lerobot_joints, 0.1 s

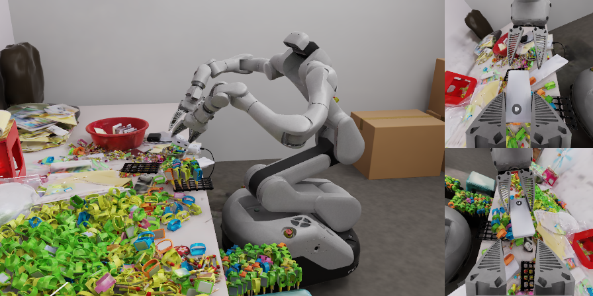R joints -63 -87 14 -131 38 -30 38, 508 -171 219, 49 52 -69, 87 -24 43, 92. L joints 3 44 47 -126 -3 46 -58, 534 -59 230, 33 -64 -70, -88 7 -48, 70. Camera 972 1692 839, -32 -88 -34, -94 34 0
{"right_j1.pos": -63.1, "right_j2.pos": -86.8, "right_j3.pos": 13.9, "right_j4.pos": -130.6, "right_j5.pos": 37.8, "right_j6.pos": -30.4, "right_j7.pos": 37.9, "right_grip.pos": 77, "left_j1.pos": 2.7, "left_j2.pos": 44.3, "left_j3.pos": 46.7, "left_j4.pos": -125.5, "left_j5.pos": -2.7, "left_j6.pos": 45.8, "left_j7.pos": -58.2, "left_grip.pos": 58}

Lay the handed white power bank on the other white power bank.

{"right_j1.pos": -51.9, "right_j2.pos": -85.4, "right_j3.pos": 5.3, "right_j4.pos": -131.3, "right_j5.pos": 34.9, "right_j6.pos": -30.7, "right_j7.pos": 41.2, "right_grip.pos": 78, "left_j1.pos": 1.4, "left_j2.pos": 42.7, "left_j3.pos": 48.1, "left_j4.pos": -124.6, "left_j5.pos": -1.8, "left_j6.pos": 46.1, "left_j7.pos": -58.1, "left_grip.pos": 53}
